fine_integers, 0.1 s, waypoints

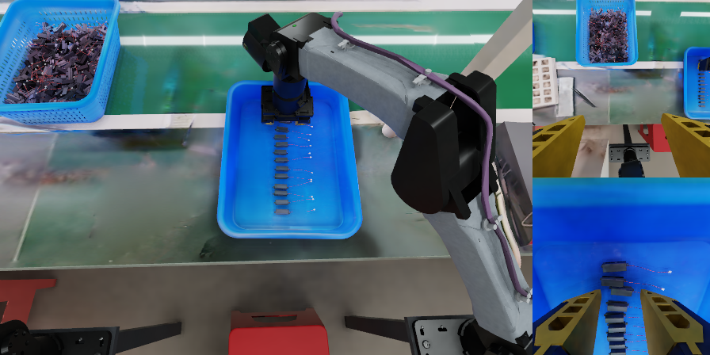R 443 -58 20, 18 -2 -98, -5 -100 1, 46. L 274 392 317, 50 -1 -87, 1 -100 2, 93. Camera 62 0 547, 41 -2 -91, -3 -100 1
44346,-5756,1954,31139,-762,2843,4612,27383,39224,31742,30209,242,8032,9292

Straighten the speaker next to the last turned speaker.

44376,-5843,1897,31156,-653,2891,2934,27378,39211,31763,30203,231,8043,9300
